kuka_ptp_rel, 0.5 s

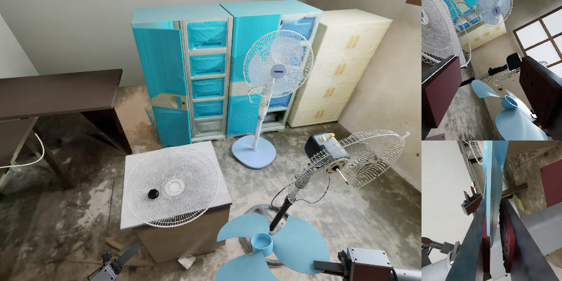R joints -111 17 50 -109 165 39 -38, 223 -317 195, 22 93 -30, -31 -23 -92, 6. L joints -42 -80 105 -107 42 -36 -94, 279 248 189, 76 -65 -2, -28 -35 89, 46. Torso joints 71. Base. Camera 62 3 885, 71 0 -70, -1 -100 0

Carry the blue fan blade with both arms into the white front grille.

R: PTP_REL {A1 -8.80, A2 12.57, A3 10.18, A4 6.33, A5 -1.80, A6 8.36, A7 -6.46}
R: GRIP(0.0)
L: PTP_REL {A1 3.91, A2 -4.70, A3 -0.06, A4 0.50, A5 -2.50, A6 -2.98, A7 1.25}
L: GRIP(45.1)
SET_base({forward 0.3, left 0.0, turn_left -0.09})
